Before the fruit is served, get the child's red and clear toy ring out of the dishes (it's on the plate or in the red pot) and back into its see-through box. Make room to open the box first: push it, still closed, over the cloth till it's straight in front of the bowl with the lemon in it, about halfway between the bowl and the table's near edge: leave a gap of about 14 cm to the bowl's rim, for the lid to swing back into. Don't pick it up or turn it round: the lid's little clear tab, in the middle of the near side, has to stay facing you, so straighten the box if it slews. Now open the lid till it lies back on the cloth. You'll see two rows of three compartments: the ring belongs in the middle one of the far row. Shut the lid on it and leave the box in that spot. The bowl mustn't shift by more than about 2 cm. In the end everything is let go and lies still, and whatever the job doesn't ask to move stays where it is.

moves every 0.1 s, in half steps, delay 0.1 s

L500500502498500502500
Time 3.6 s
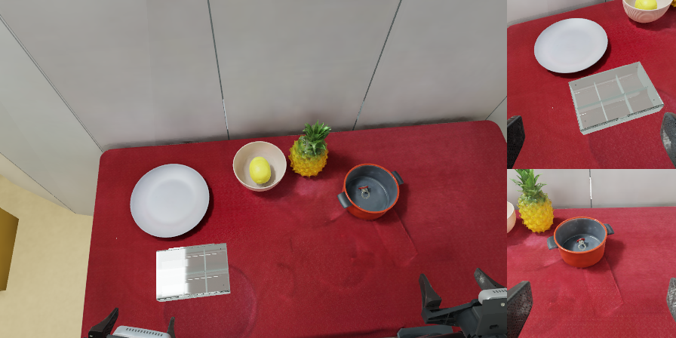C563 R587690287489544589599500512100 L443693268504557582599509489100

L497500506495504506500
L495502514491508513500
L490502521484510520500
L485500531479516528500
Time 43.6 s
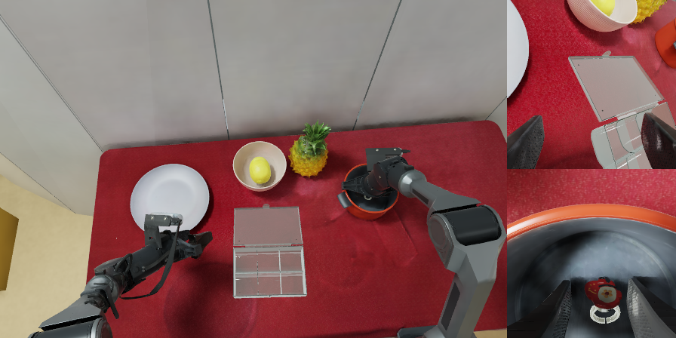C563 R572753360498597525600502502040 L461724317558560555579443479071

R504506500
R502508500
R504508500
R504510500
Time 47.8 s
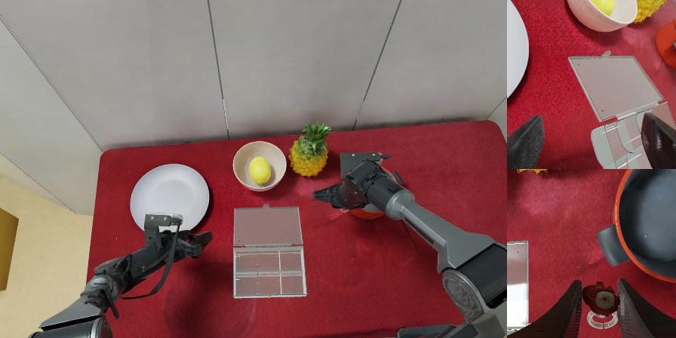C563 R547725340498597524600502501024 L461724317558560555579443479071

R428500456
R430506454
R430508454502498498500
R430506456
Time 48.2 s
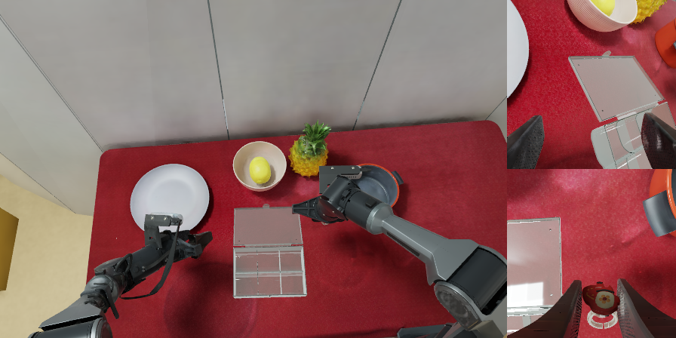C563 R535726332498597524600502501024 L461724317558560555579443479071

R430506454502496498500
R430506454
R431508452
R431508452502498500500
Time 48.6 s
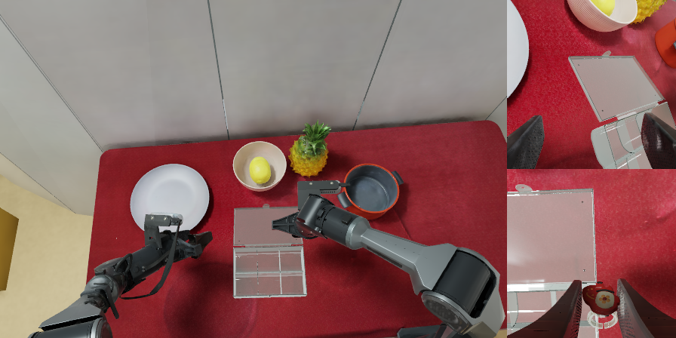C563 R523727323498597524600501503024 L461724317558560555579443479071

R431508452
R434508457502496500500
R453504471
R462502476
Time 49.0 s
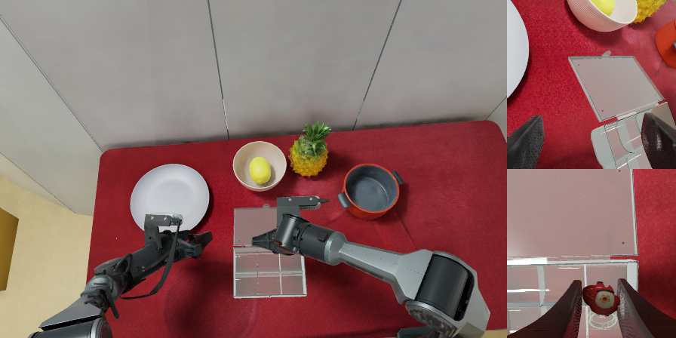C563 R512730315497597524600502505024 L461724317558560555579443479071

R466502478
R466502478
R472502483
R477500488502498498500
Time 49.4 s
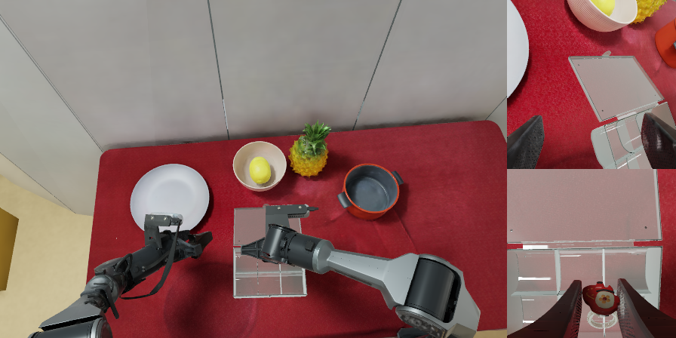C563 R506731311497597523600502505024 L461724317558560555579443479071

R481498490
R483498490
R483500490
R483500490
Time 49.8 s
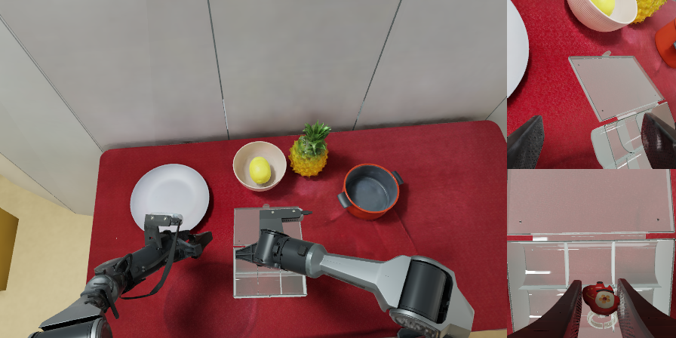C563 R504731309498597523600501505024 L461724317558560555579443479071

R483498490
R488498495
R492496497
R496498500
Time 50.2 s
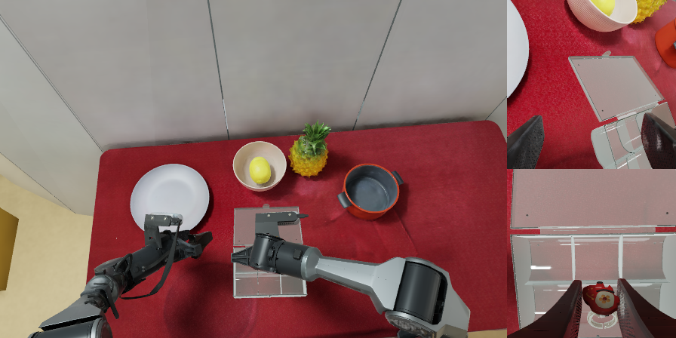C563 R502732308498597523600501505024 L461724317558560555579443479071

R496496502
R496496502
R496496502
hold
hold
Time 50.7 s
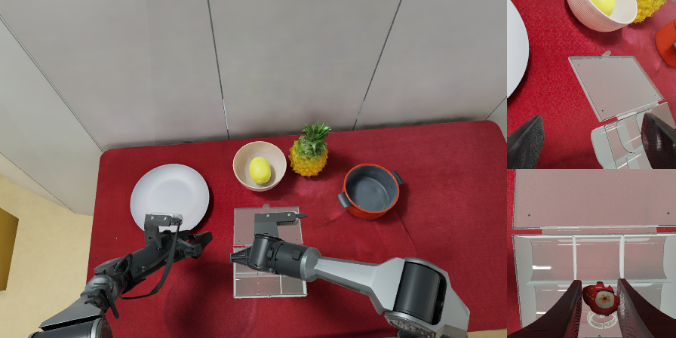C563 R501731308498597524600501505024 L461724317558560555579443479071

hold
hold
hold
R501528512494500501500
R501554524486504501500
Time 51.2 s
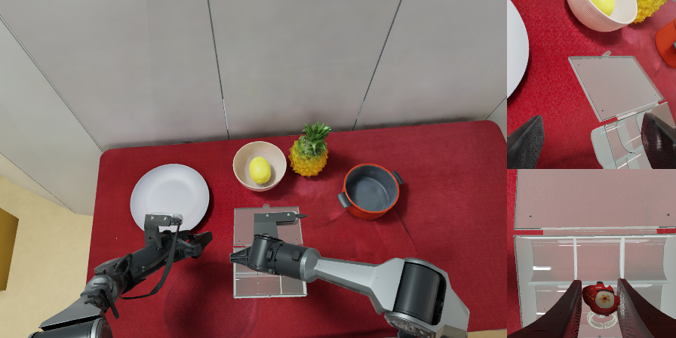C563 R501731308498597524600500506024 L461724317558560555579443479071

R499550524486504501500
R498552520490502503500
R494548515491502505500
R491540511493500505500
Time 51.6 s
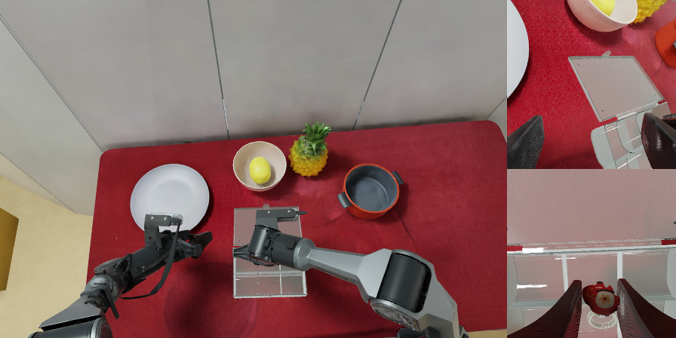C563 R502740311501598518600498504024 L461724317558560555579443479071

R495540506496500504500
R498536502
R498532500
R502528500
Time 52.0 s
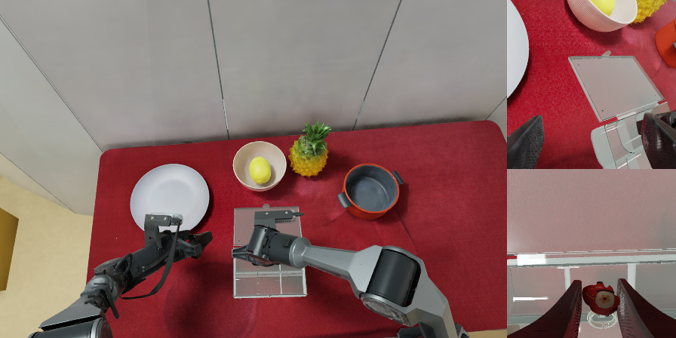C563 R501746312500599517600500504024 L461724317558560555579443479071

R502524502
R502524502
R504524502
R504524502
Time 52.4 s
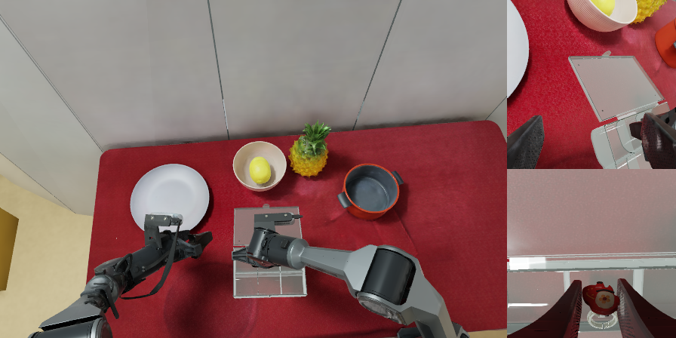C563 R501749312499599516600500505024 L461724317558560555579443479071

R506522503
R506514503
R506508503
R504506504
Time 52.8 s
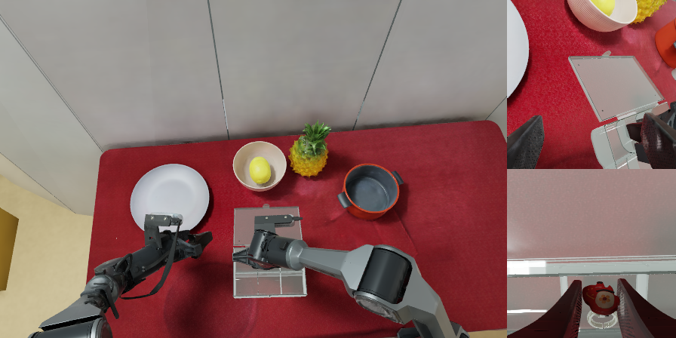C563 R501752311499599516600500505024 L461724317558560555579443479071

R504506504
R504506504
R504504502
R504502500
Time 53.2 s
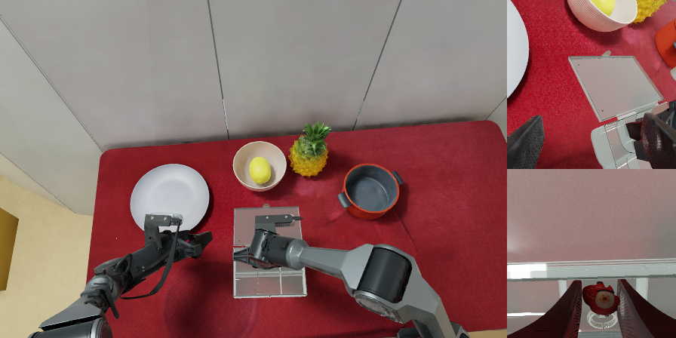C563 R501752312499599516600500504024 L461724317558560555579443479071

hold
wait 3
R500502500
R500506500
R498510500
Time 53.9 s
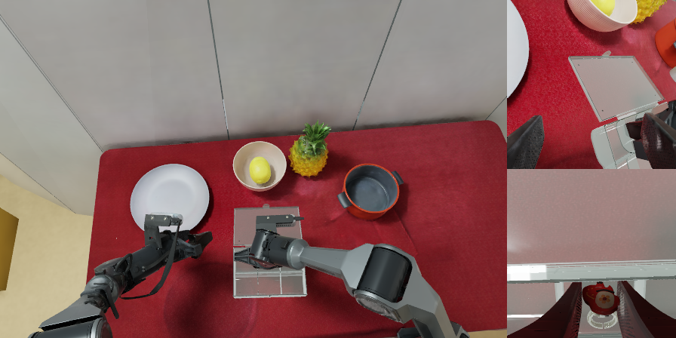C563 R502753312499599516600500504024 L461724317558560555579443479071

R500512500
R500514500
R502514500
R502514500
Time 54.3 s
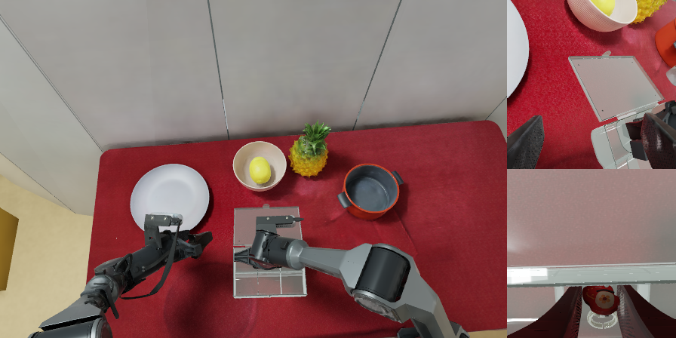C563 R502754312498599516600501504024 L461724317558560555579443479071

R502514500
R500500500
hold
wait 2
R500502500500500500514
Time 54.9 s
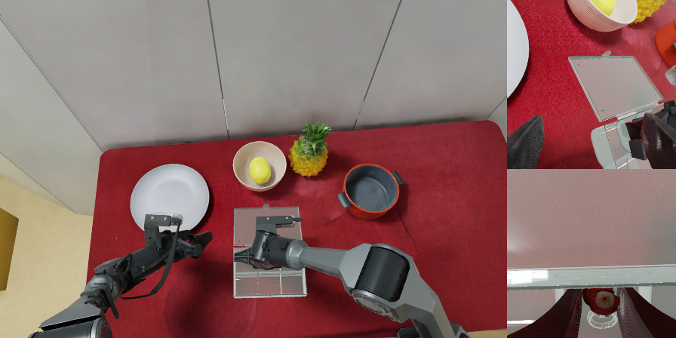C563 R501754312498599516600501504024 L461724317558560555579443479071

R500502500500500500508
hold
hold
hold
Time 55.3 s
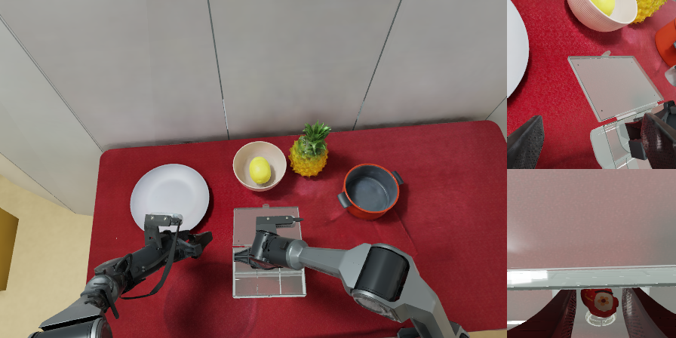C563 R502754312498599516600501504033 L461724317558560555579443479071

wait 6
R500470498
R500440498
R498426500
R505414492502500502500
R514410483504500502500
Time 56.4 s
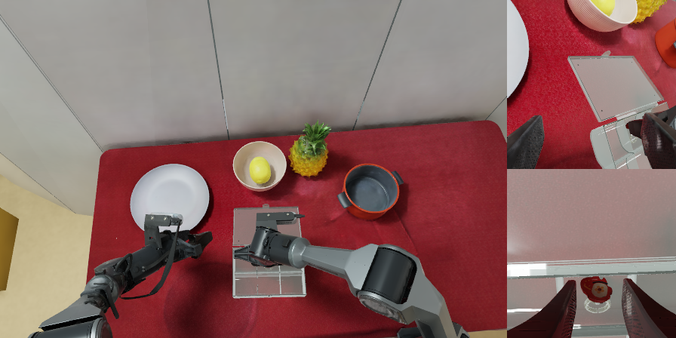C563 R502748313499599517600500503033 L461724317558560555579443479071

R512432481
R532452467510500501500
R553468457516500502500
R559470454522500502500
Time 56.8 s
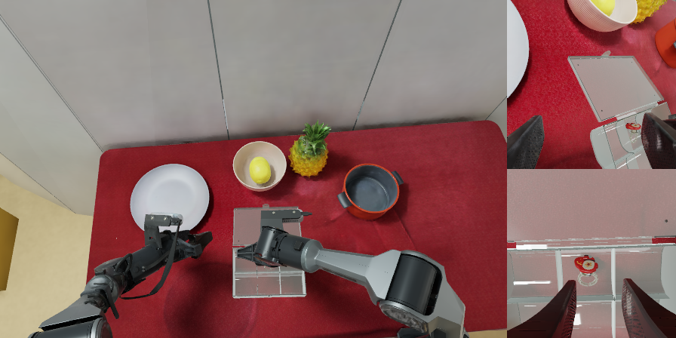C563 R506738309499598520600500503033 L461724317558560555579443479071

R557470456526500505500
R557472456527500507500
R557476458525500507500
R548500465519500506500
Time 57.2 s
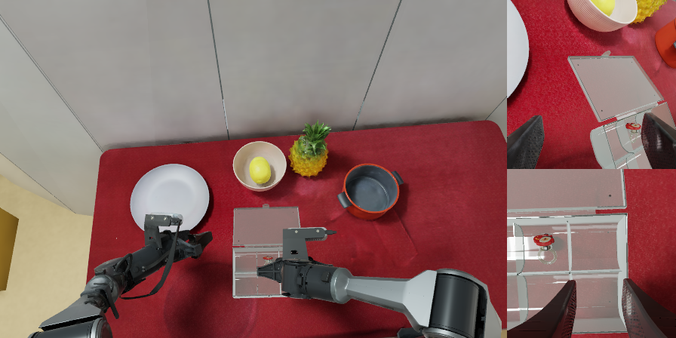C563 R518734301499594533600500504033 L461724317558560555579443479071

R537522474515500506500
R520540484510500505500 L522506502500502500500
R505544492506500505500 L540512504500504500500
R494542497 L548514505
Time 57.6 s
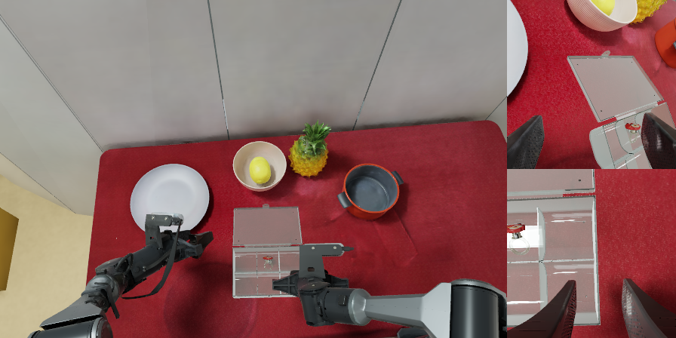C563 R524738297498591541600501503033 L462725318558560555579442479071

R496530498 L532510503500502500500
R496522496 L526508503500502502500
R498520496 L524508503
R498520496 L526508503500504502500
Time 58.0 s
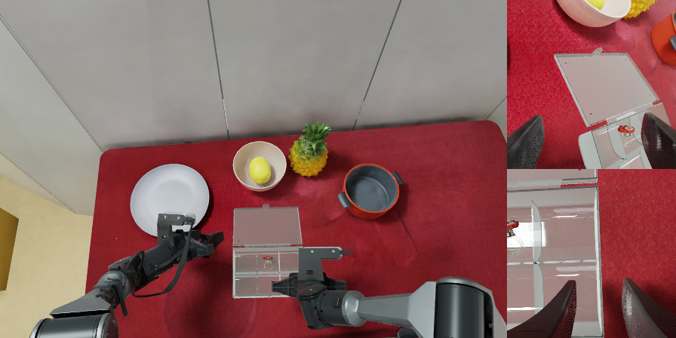C563 R524743297497591541600502503033 L468727318559560553578442478071

R500518496 L522506504
R500514496 L520504504
R500514498 L518504504
R500514498 L518504504502502500500
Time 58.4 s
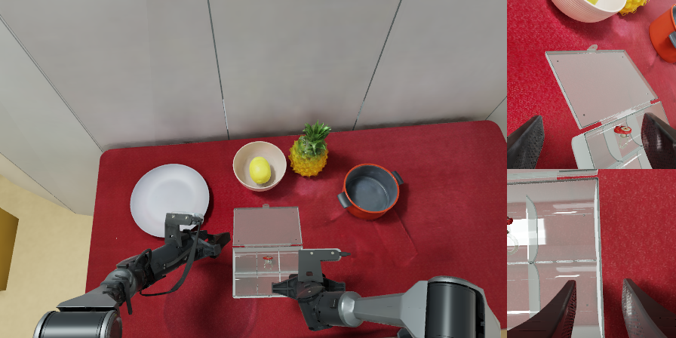C563 R524746297497591541600502503033 L472728318560561552578442477071

R500514498 L518504504
R500508496 L512502503
R500504496 L508502503
R502502498500498500495 L504500502
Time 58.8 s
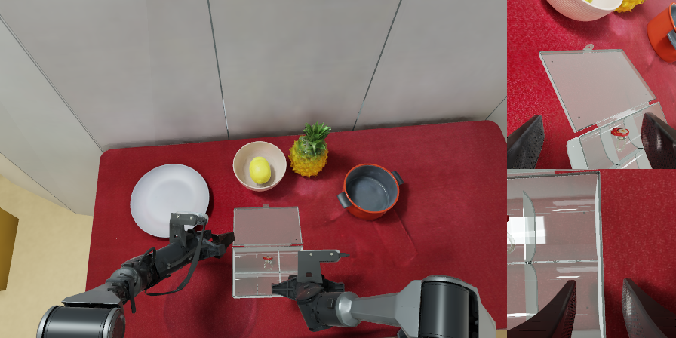C563 R524747297496591541600503503033 L474728318561560552578442477071

R500500498500498500495
R502500498500498498490
R502500498500498498490
R502500498500500500490
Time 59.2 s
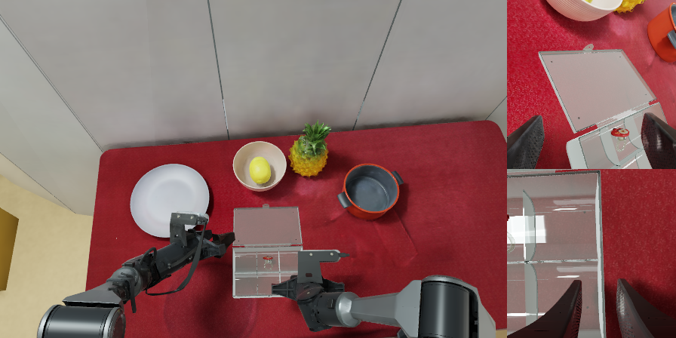C563 R523748297496591541600503503022 L474728318560560552578442476071

R502500498500500500490
R500500498500500500491
R498498498500500500494
R500498500500500500495
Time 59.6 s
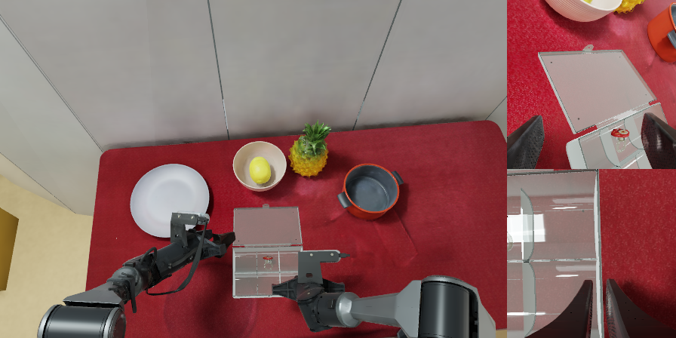C563 R524748297496591541600502504007 L474728319560560552578442476071

R500500500500500500495
hold
hold
hold
R500498500500500500505
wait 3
R501500506500496500500
R505500511500490500500
R505500513500486500500
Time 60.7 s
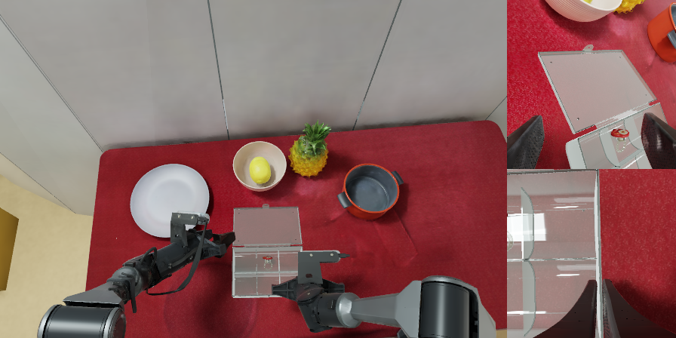C563 R524748297496591541600503504003 L474728319560560552578442476071

R506500515500484500500
R505500511500486498500
R504502504500490498500
R502502502500494498500
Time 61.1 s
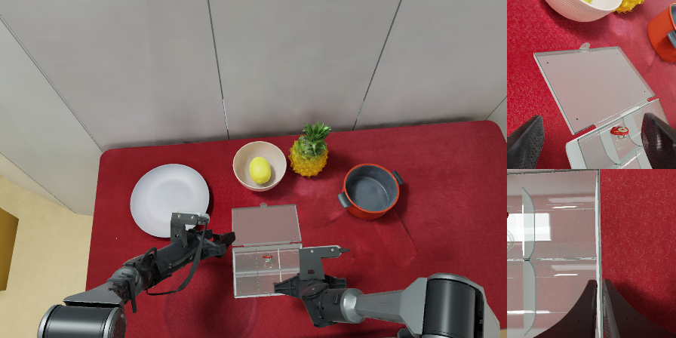C563 R524747299494591541600503509002 L474728319560560552578442476071

R502502500500494498500
R502502500500494498500
R502504500500494498500 L508528505495494493500
R502506500 L515558512489488487500
R502506500 L523576514486484480500
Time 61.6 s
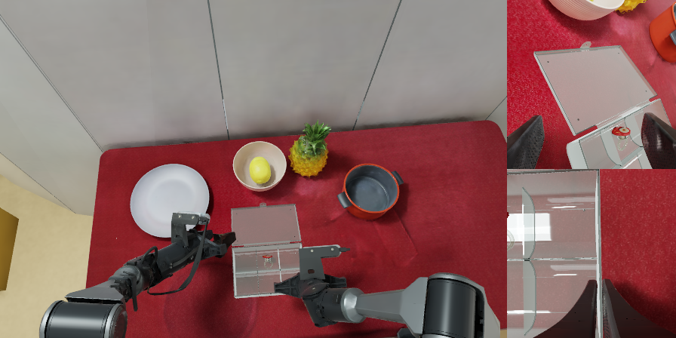C563 R524747299493591541599503510002 L475731319560561552578441479071

R502504498 L524578517484482476500
R502504498 L529560515490484481500
R502504498 L533542515494488483500
R502504498 L539520514499494490500
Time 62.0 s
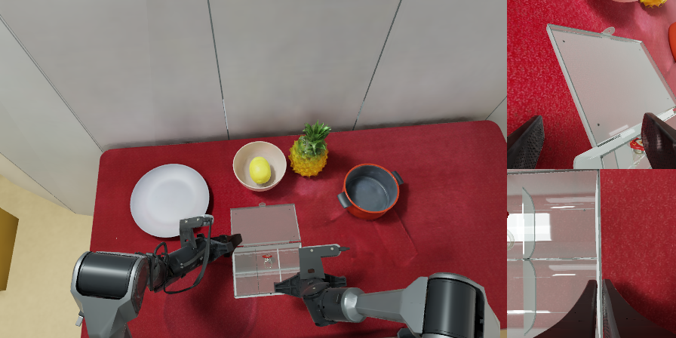C563 R524748299493591541599503511002 L478745321561560552574433492071

R502504498 L543506513501496492500
R502504498 L543498511
R502504498 L539496508
R502502498 L526496505
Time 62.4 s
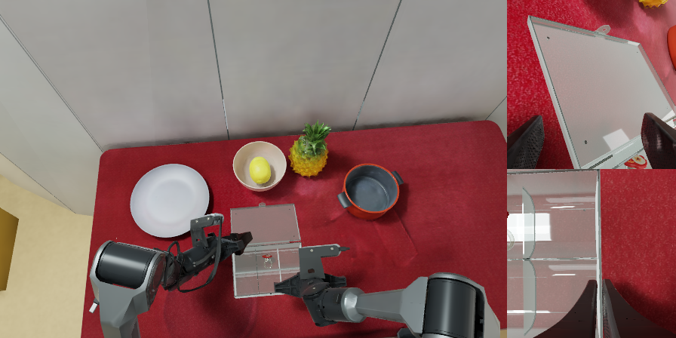C563 R524748299493591541599503511002 L485747323561559553572431494071

L512494503500500498500
L502486504502504502500
L499476508502506502500
L500468518509514507500
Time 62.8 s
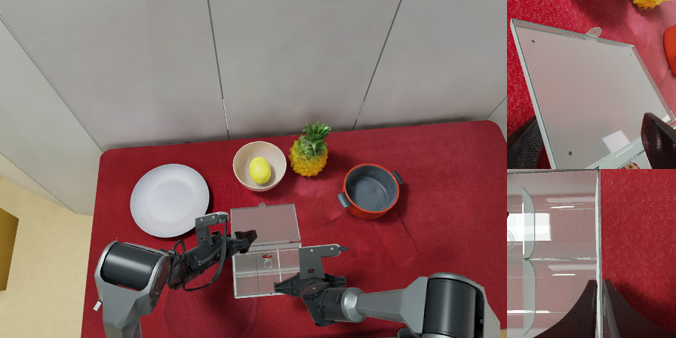C563 R524748299493591541599503511002 L487746324561559553572431493071

L501464528517522508500
L501460532525528511500
L501458530531530515500
L502458518532532517500
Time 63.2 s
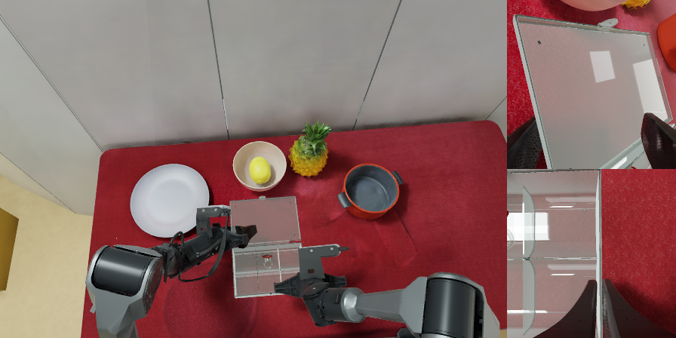C563 R524748299493591541599503511003 L487742327564558550574436480071

L503458510534534520500
L502458500534534520500
L501458494534534522500
L499458490536534522500
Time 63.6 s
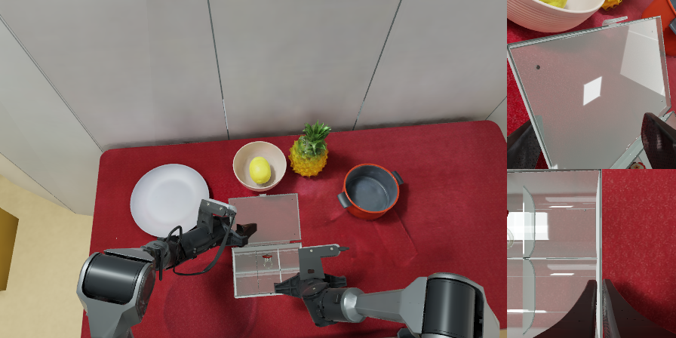C563 R524748299493591541599503512003 L487737329566557548575450457071

L499458488536534522500
L498460484536532522495
L494462479534530522495
L490466479532526521494
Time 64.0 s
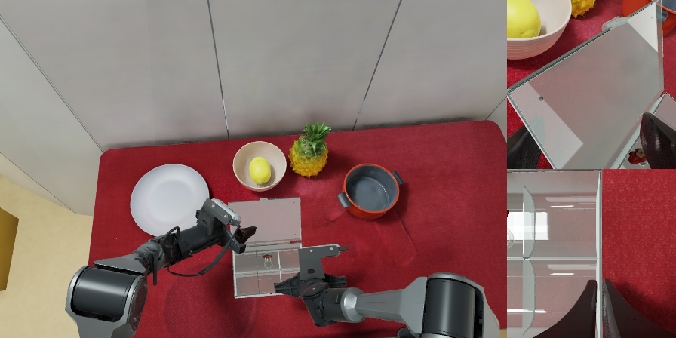C563 R524748299493591541599502512003 L487731327568556547570469435069

L488474477528522521500
L488482477522518518500
L492490483513512511500
L492492485509510509500
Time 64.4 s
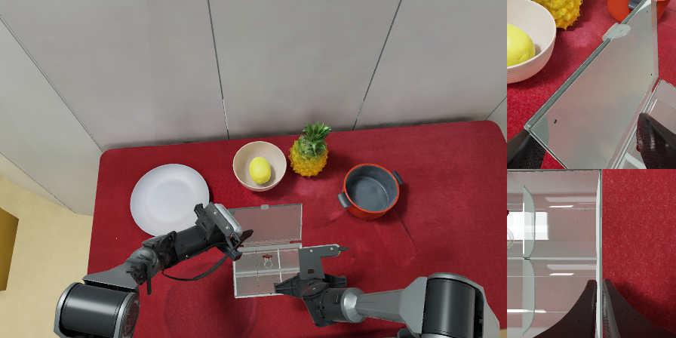C563 R524748299493591541599502512003 L486726325568556547563487424064

L492490485511510509500
L490488483513512511500
L490488481515512514500
L490492483511510511500
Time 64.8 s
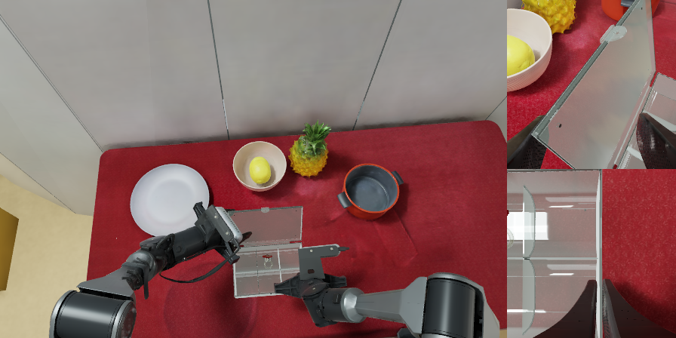C563 R524748299493591541599502512003 L486724324568556547559496419064

L491496487505506507500
L493500489
L495502491
L495504491
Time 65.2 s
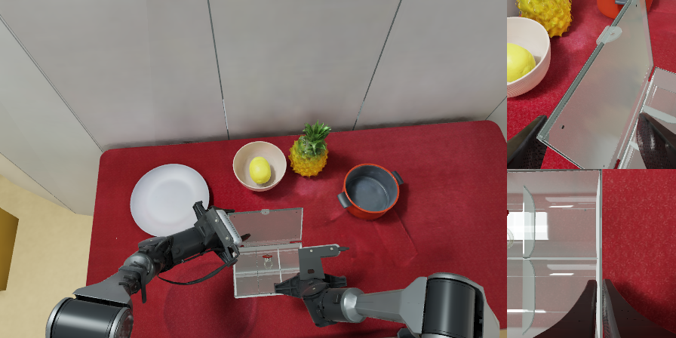C563 R524748299493591541599502512003 L485723323568556547556502417064

L495504491
L495502491
L495502493
L496502496
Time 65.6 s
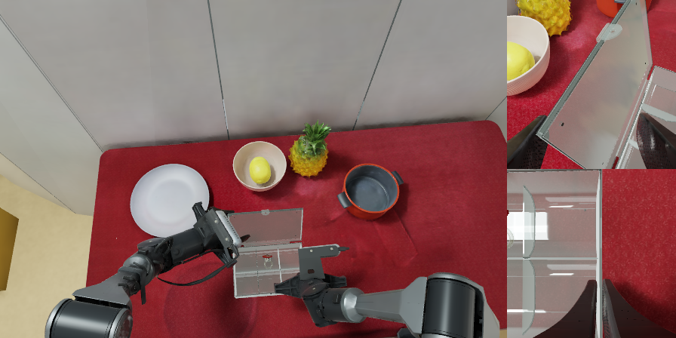C563 R524748299493591541599502512003 L485723322568556547556502417064

hold
hold
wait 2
R500500500500500500519
R500496500500500502519
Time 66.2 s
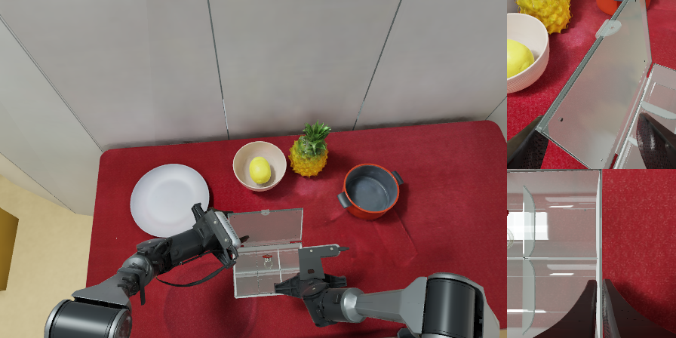C563 R524748299493591541599502512006 L485723322568557547556501417064

R498494502500502502511
R491490505501504506500
R495460506501506506509 L501498490508504505495
R499430508501506508509 L502496480513510509495
